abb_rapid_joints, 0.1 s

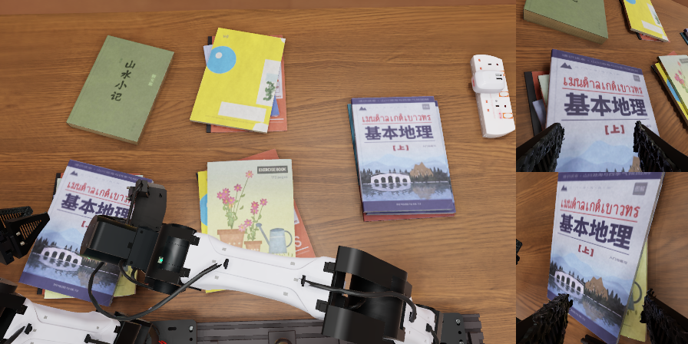R joints 74 121 98 -34 10 79, 182 266 136, 34 51 -79, -3 -84 -55, 52. L joints 67 111 72 -79 53 91, 223 439 121, 62 -57 -53, -34 -81 47, 51. Camera 32 35 897, 32 -1 -95, -3 -100 0
T_ROB_R: MoveAbsJ [74.3,120.6,98.2,-34.3,10.2,79.2], vmax, fine, tool0;
T_ROB_R: g_MoveTo 51.8;
T_ROB_L: MoveAbsJ [67.1,111.3,71.9,-79.4,52.7,90.9], vmax, fine, tool0;
T_ROB_L: g_MoveTo 51.4;

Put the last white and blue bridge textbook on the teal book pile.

T_ROB_R: MoveAbsJ [76.2,126.7,105.2,-36.8,13.7,82.2], vmax, fine, tool0;
T_ROB_L: MoveAbsJ [69.3,115.9,76.6,-82.3,52.9,97.2], vmax, fine, tool0;
T_ROB_L: g_MoveTo 51.7;
